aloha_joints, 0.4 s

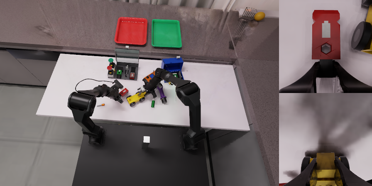R joints 29 127 -85 32 59 71, 309 1 32, -24 41 -88, -86 -52 0, 22. L joints -11 93 -34 -52 21 79, 276 185 38, 29 -30 -91, -68 -73 2, 16. Camera -179 37 995, 46 0 -89, 5 -100 2
[-0.198, 1.631, -0.588, -0.916, 0.360, 1.386, 0.16, 0.498, 2.209, -1.488, 0.563, 1.036, 1.235, 0.22]

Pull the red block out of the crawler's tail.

[-0.206, 1.689, -0.561, -1.137, 0.294, 1.608, 0.00, 0.498, 2.209, -1.488, 0.563, 1.036, 1.235, 0.00]
